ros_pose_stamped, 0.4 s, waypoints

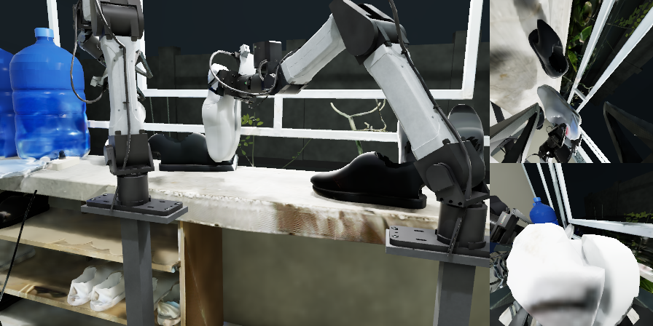R 359 253 255, 45 89 -5, 87 -45 -21, 78. L 306 478 265, 68 -38 -63, 72 20 66, 95. Camera -623 -182 241, 92 35 -18, 35 -94 0
right_pose: {position: {x: 0.3590, y: 0.2534, z: 0.2551}, orientation: {x: -0.653, y: -0.314, z: -0.546, w: 0.420}}
right_gripper: {position: 0.0780}
left_pose: {position: {x: 0.3058, y: 0.4781, z: 0.2650}, orientation: {x: 0.625, y: 0.649, z: 0.107, w: 0.419}}
left_gripper: {position: 0.0949}

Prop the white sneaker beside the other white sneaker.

right_pose: {position: {x: 0.3802, y: 0.2934, z: 0.2809}, orientation: {x: -0.632, y: -0.053, z: -0.562, w: 0.531}}
right_gripper: {position: 0.0372}
left_pose: {position: {x: 0.3063, y: 0.4150, z: 0.3063}, orientation: {x: 0.464, y: 0.735, z: -0.054, w: 0.492}}
left_gripper: {position: 0.0947}
